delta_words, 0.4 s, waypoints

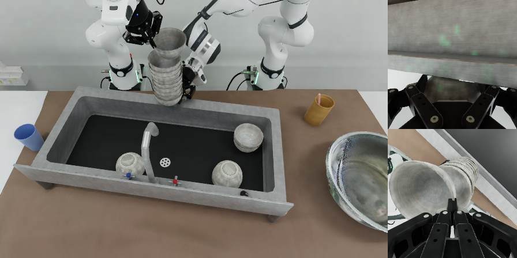R -123 469 663, 24 94 25, -81 34 -48, 3. L -90 759 697, -47 10 -88, 88 1 -47, 85. Camera 895, 1 81 58, 100 -2 0

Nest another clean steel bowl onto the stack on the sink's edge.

R left 18 down 3 away 9 tipnear 1 cw 2 tipleft 2 close 3 L right 0 tipaway 0 close 4
